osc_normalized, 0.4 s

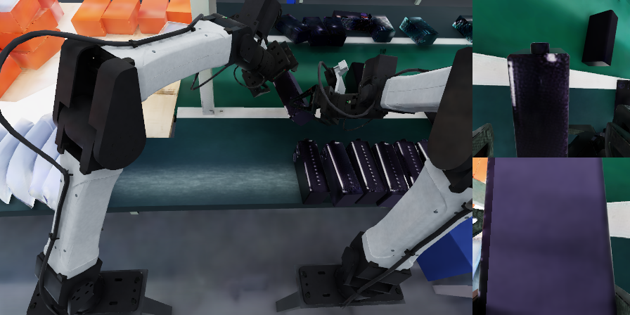R 406 -210 112, 48 73 -48, 26 -64 -72, 72. L 450 -149 171, 42 -60 -68, 9 -72 69, 79. Camera -64 -7 563, 57 -5 -82, -4 -100 3

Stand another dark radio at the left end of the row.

[0.000, 0.000, 0.000, 0.000, 0.000, 0.000, 0.38, 0.053, -0.066, -0.118, 0.004, 0.005, 0.000, -0.61]
